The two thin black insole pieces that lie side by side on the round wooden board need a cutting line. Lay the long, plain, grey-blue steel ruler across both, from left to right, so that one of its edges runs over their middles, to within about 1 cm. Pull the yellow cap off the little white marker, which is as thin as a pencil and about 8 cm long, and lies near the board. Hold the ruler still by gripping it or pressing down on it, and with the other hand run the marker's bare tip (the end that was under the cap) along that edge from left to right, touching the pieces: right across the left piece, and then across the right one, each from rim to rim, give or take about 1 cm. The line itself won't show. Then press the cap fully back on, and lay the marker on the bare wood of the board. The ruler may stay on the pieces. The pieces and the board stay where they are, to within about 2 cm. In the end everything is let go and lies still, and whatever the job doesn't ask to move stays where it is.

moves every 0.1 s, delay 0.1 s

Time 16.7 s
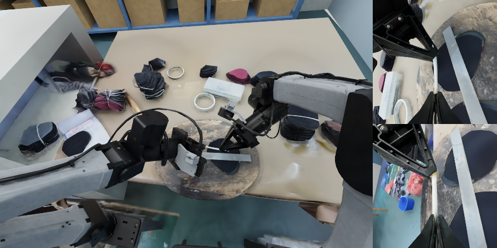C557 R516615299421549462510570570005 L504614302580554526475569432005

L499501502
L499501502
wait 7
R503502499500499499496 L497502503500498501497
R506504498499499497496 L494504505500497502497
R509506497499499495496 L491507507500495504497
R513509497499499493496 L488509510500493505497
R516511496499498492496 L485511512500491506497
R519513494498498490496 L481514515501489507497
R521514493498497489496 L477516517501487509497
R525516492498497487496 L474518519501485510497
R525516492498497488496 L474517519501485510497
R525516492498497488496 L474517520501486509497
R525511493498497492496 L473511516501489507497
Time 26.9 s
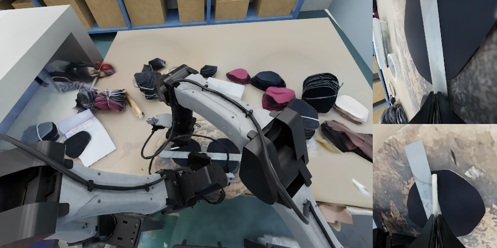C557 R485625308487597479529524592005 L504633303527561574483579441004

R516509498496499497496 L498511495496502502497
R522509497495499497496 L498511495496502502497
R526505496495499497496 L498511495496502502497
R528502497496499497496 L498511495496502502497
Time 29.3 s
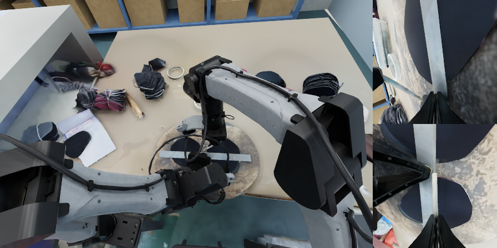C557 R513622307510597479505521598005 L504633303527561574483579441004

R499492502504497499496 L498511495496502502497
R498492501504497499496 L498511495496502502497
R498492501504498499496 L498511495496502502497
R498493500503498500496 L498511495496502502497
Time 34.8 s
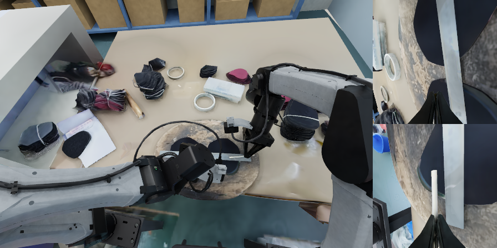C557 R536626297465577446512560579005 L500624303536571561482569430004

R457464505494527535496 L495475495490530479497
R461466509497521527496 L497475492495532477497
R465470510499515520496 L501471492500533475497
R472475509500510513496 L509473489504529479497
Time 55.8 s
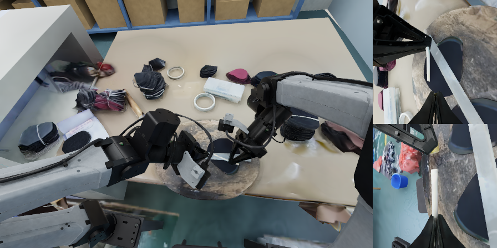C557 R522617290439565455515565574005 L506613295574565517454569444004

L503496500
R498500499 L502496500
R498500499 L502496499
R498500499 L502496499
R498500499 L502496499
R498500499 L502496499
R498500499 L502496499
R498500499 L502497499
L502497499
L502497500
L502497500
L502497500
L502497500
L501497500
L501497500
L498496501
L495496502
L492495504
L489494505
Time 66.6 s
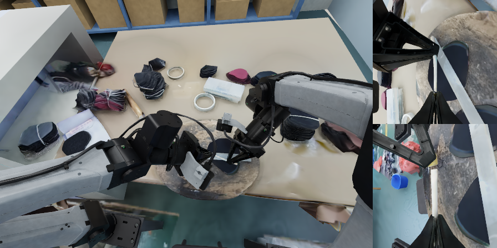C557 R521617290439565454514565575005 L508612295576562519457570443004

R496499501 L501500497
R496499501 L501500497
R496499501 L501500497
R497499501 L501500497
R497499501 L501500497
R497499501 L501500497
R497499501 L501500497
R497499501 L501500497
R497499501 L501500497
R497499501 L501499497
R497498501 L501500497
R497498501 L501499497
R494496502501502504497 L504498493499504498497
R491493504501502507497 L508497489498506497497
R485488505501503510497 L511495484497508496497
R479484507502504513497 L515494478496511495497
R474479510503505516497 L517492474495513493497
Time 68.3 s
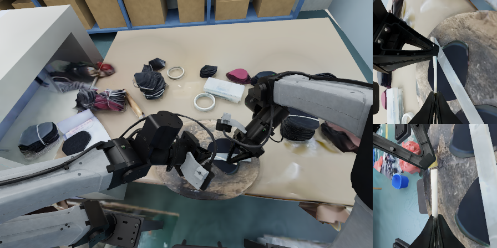C557 R520617290439565454514566574005 L508612295576562519456570444004

R472476512504506518497 L518491471494515492497
R472476512503506518497 L518491471494515493497
R472476512503506518497 L518491471494515493497
R481483508502504513497 L514494479496511494497
R489490505501503508497 L509497487497507496497
R498497501500501502497 L503500495499502499497
R508504497499500496497 L498503504500498501497
R509505497499500495497 L497503506501497501497
R511506497499499495497 L496503507501496502497
R505503499500500498496 L499502502500499500497
R500500502500501501497 L502500498499501499497
L502500498
L502501499
L502500499
L502501499
L502500499
L502500499
L502501499
L502500499
L502500498
L502501498
L502501498
L502501498
L502501498
R502501500500501500496 L501501500
R503502500500500499497 L500501501500499500497
R503501499 L500501501500500500521
R503501499 L500501501500500500521
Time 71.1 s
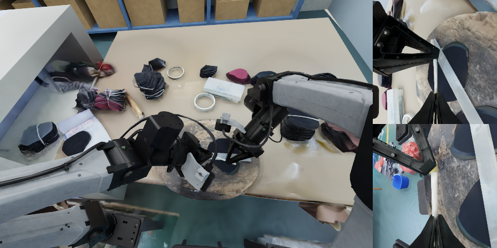C557 R519616290438564454513566574005 L509612294576562519456571444010

R504502499 L499502502500499500514
R510509496500498494496 L495503511501495501500
R513512494500497491497 L494504513502494502500
R514512494500497491496 L493505513502494503500
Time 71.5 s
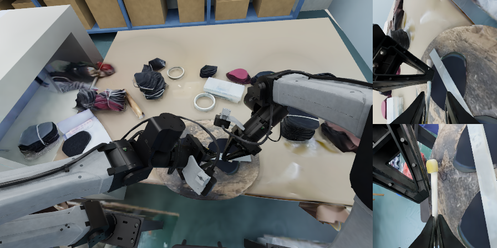C557 R517614291433560456511567573005 L510611291578561514455570445024

R514512494500497491497 L494505511502495503500
R512510494500497492496 L495504509501496502500
R510509494500497494497 L493501506501497502500
R507506495500498496497 L491498503
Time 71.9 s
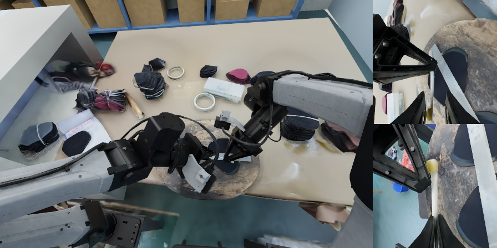C557 R519616291437563455513566574005 L509612294577562518456571444024

R504505503503497495497 L482490499
R501505511507496495497 L474480497
R499508529515492491497 L463468498503502499500
R496511544523488487497 L456465497503504499500
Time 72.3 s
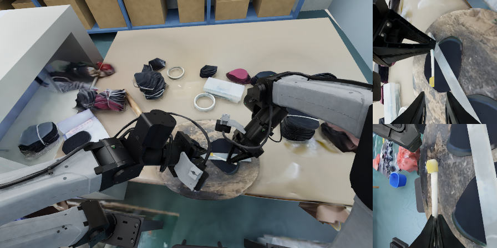C557 R521618292443570456514561578005 L500610294572566520456567440024

R494515557529486482497 L455461497504505497500
R497519561532487479497 L457456497505507494500
R499520563532490478497 L470463495505508493500
R501520561532492477497 L482470494506510493500
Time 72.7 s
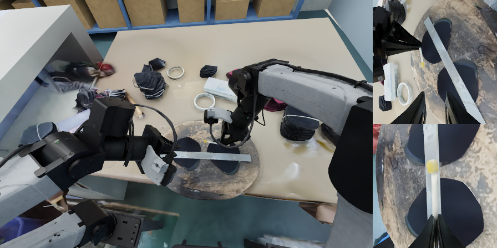C557 R518624311462590478509527596005 L482600296571567522458565437024

R502521550526495481497 L495480492505510494500
R502521539520497484497 L501486492504508495500
R503519524511499489497 L504489493503507496500
R503518513505500493497 L503491494502505497500
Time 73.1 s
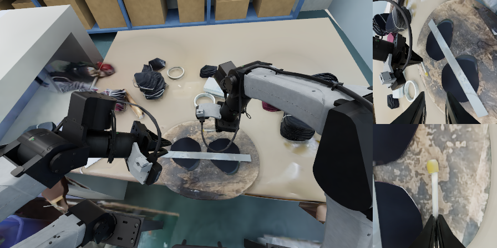C557 R518630325477597501506501600005 L480598295574564520457568441024

R502514505502500496497 L503492495502504497500
R500511501 L502492495502504498500
R500509497 L502493496502503498500
R498508497 L501495497
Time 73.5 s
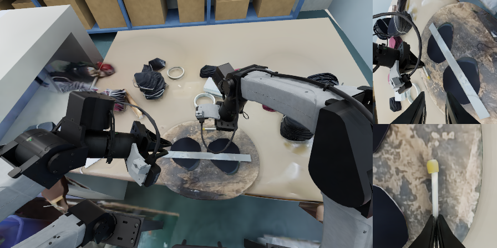C557 R519632327480598504507497600005 L480596294575563519456570443024

R498507498 L501498499
R498507498
R498506498
R498506498
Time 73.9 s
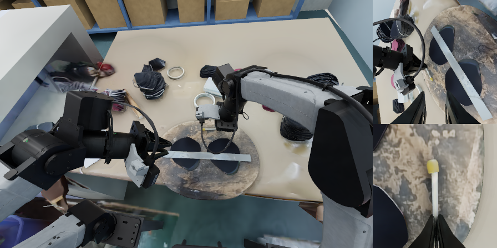C557 R518633327481598503507498600005 L481595294576562519456570444024

R498504499
R499502499
hold
hold
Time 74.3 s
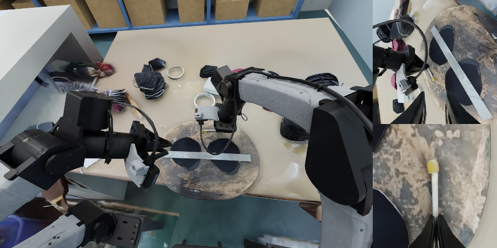C557 R518634326481598503506499600005 L481595294576562519456570444024

hold
R500500500500500500517
R500500500500500500517
R500500500500500500512
hold
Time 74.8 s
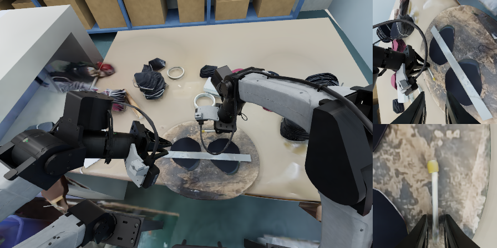C557 R518634326481598503506499600020 L481595294576562519456570444024

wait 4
R500495500
R500491500
R501473500
R502455502
R501433508504500502500
R501418513507500503500
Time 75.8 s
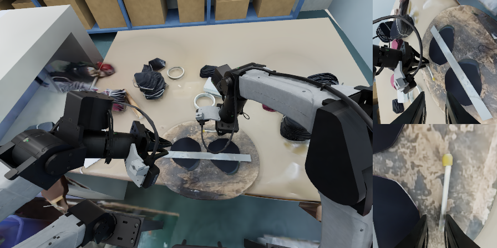C557 R519628323484599496507506600020 L481595294576562519456570444024

R501426513508500504500
R500438513510499504500
R501458508508499503500
R502468506507499503500
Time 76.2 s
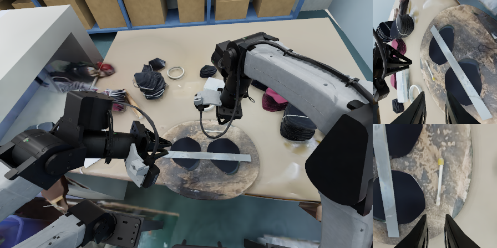C557 R519613325483599497506504600020 L481595294576562519456570444024

R502474506506499503500
R502475506506499503500
R502475506507499503500
R502476506506499503500
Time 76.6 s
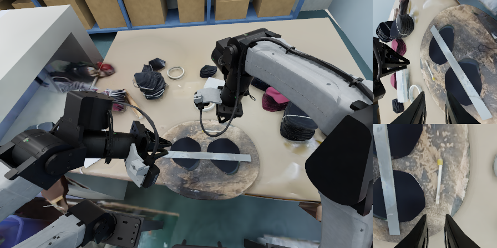C557 R519612325483599498506503600020 L481596294576562519456570444024

R502478505506500503500
R502483504505500502500
R502490502
R501498500
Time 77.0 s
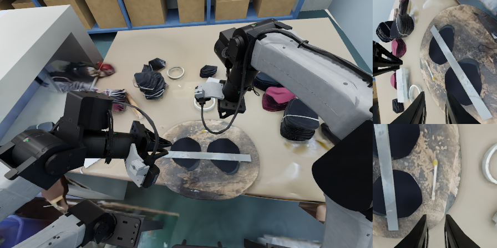C557 R519606326481598503506498600020 L481596294576562519456570444024

hold
R500502500
R500502499
R500502500
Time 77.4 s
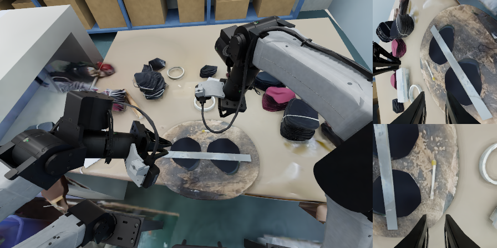C557 R519606326481598503506498600020 L481595294576562519456570444024

R500502500
R500502500
R500502500
R500502500
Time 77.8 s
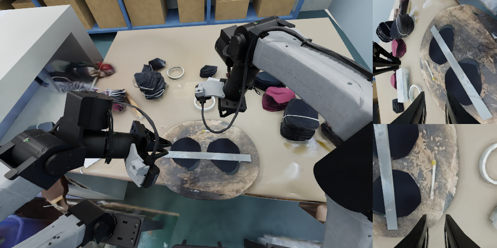C557 R519606326481598503506498600020 L481595294576562519456570444024

R500502500
R500502500
R500502499
R500502500
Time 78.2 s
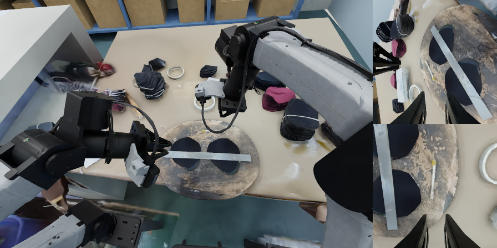C557 R519606326481598503506498600020 L481595294576562519456570444024

R500502499
R500502499
hold
R500502499
R500502499
R500502499
R500502499
done
